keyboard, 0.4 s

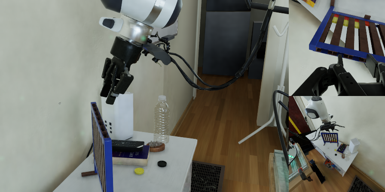R -100 236 745, -39 92 -2, 44 16 -89, 44. Camera 524, 0 30 95, 100 0 0

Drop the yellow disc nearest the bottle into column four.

> d37 f19 w8 i9 q9 l10 z14
